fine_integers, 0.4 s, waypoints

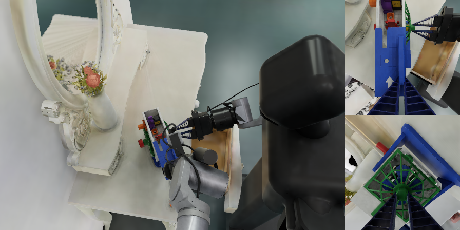R 342 -162 100, 94 29 -20, -34 60 -72, 22. L 307 11 225, 23 -45 -86, -88 -47 1, 10. Camera 280 334 1124, 7 -49 -87, -99 -14 0
34170,-16151,9957,-9529,15092,-3791,2162,30692,1056,22545,23938,-14277,6461,1002

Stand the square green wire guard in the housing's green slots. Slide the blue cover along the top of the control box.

34173,-16155,9969,-9512,15099,-3776,0,31091,357,22802,24064,-14356,6271,0
